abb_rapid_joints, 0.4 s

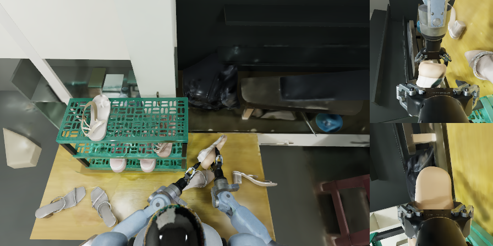R joints -69 49 -3 111 139 30 -9, 509 -184 170, 97 13 -21, -23 18 -96, 94. L joints 60 -61 18 -122 76 14 27, 402 -91 212, 72 -61 -33, -23 23 -94, 103. Camera 22 -17 1361, 49 0 -87, 1 -100 1
T_ROB_R: MoveAbsJ [-68.8,48.9,-3.3,110.8,138.7,30.0,-8.9], vmax, fine, tool0;
T_ROB_R: g_MoveTo 94.2;
T_ROB_L: MoveAbsJ [60.5,-60.7,18.2,-122.0,75.8,13.7,26.7], vmax, fine, tool0;
T_ROB_L: g_MoveTo 103.4;

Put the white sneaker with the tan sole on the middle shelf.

T_ROB_R: MoveAbsJ [-68.9,48.9,-3.2,110.8,138.6,29.9,-8.8], vmax, fine, tool0;
T_ROB_R: g_MoveTo 53.8;
T_ROB_L: MoveAbsJ [59.8,-62.1,18.8,-121.7,76.7,13.9,27.8], vmax, fine, tool0;
